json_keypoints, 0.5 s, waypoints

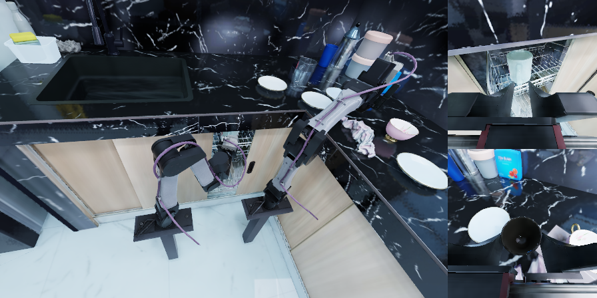R 181 -616 83, 41 -88 -23, -91 -42 1, 77. L 249 -79 -187, 91 -38 16, -39 -92 -1, 33. Camera -331 150 416, 65 -24 -72, -22 -97 11
{"right": {"points": [131.9, -510.4, 109.8, 225.2, -595.8, 82.3, 136.9, -637.0, 82.8]}, "left": {"points": [139.6, -32.7, -206.0, 238.4, -103.3, -187.0, 259.0, -54.1, -186.3]}}

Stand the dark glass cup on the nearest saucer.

{"right": {"points": [129.6, -505.6, 120.7, 220.3, -593.0, 96.3, 137.9, -631.4, 96.7]}, "left": {"points": [139.6, -32.7, -206.0, 238.3, -103.6, -187.0, 259.2, -53.7, -186.3]}}
